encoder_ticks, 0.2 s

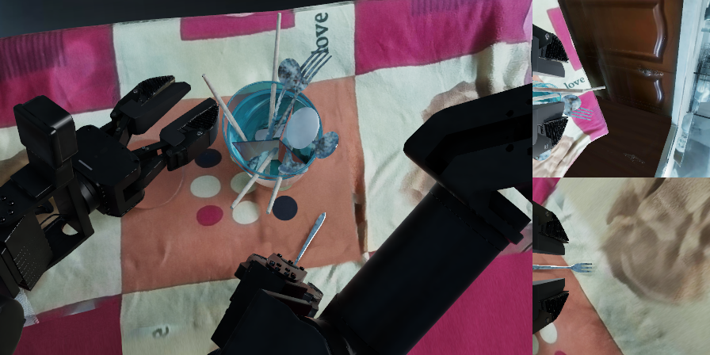R joints -72 -3 129 -116 14 77 60, 252 -2 43, 20 -16 -97, 62 78 0, 28. L joints 6 37 -11 -124 39 33 -18, 447 79 231, 62 -71 -33, -69 -69 21, 29. Camera 167 37 903, 26 -4 -97, -14 -99 0
1228,2019,3510,732,2212,2928,2730,28,2113,2465,1921,643,2492,2421,1846,29

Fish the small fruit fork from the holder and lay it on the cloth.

1214,1958,3488,638,2218,2961,2737,28,2181,2502,1981,608,2518,2400,1828,30
